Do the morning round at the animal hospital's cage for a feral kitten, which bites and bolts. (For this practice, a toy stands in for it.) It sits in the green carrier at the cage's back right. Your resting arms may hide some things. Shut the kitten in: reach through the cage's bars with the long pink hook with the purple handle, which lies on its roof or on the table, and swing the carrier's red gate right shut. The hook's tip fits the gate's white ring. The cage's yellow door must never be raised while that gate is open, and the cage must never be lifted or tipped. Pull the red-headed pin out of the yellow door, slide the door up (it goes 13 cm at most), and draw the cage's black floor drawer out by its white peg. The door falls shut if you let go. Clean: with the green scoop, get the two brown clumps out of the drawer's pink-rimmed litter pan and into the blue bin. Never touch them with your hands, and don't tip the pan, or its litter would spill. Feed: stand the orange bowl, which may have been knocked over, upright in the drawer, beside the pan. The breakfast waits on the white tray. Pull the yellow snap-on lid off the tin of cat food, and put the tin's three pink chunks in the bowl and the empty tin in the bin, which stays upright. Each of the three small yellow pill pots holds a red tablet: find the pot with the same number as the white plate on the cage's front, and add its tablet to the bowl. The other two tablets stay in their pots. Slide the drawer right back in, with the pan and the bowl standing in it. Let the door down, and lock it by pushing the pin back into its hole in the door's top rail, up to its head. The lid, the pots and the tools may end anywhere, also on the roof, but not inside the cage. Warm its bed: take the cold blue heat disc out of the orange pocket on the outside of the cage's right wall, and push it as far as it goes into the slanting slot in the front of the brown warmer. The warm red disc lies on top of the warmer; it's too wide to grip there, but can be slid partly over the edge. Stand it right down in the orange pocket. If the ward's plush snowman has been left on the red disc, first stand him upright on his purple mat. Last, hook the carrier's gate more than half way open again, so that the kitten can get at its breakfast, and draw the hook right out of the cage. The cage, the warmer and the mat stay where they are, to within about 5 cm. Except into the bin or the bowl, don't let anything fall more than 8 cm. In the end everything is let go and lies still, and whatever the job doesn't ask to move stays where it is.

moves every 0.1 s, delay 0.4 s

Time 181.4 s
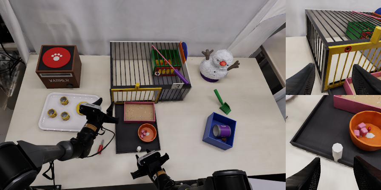C560 R520706289465565568589500546044 L479681337530526592595491471048

L534493513504513501500
L528496514503511501500
L521499515503509501500
L515501515502507502500
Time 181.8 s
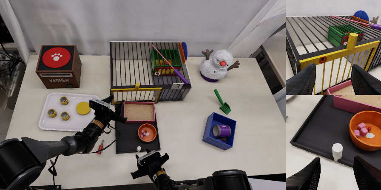C560 R520706289465565568589500546044 L492677339546521586589493454045

L512501514501505502500
L510500512501504501500
L508500511501503501500
L507500510501503501500
